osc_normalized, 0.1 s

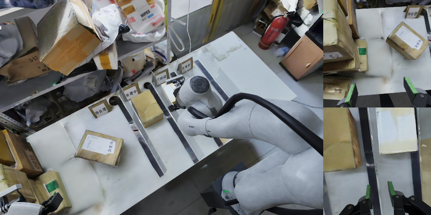R 465 -259 161, 24 2 -97, -6 -100 -3, 34. L 348 364 389, 48 -2 -88, 3 -100 4, 88. Camera 151 44 1106, 34 -23 -91, -55 -84 0

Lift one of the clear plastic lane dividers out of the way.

[-0.001, 0.004, -0.022, 0.000, 0.000, 0.000, 0.21, 0.000, 0.000, 0.000, 0.000, 0.000, 0.000, -1.00]
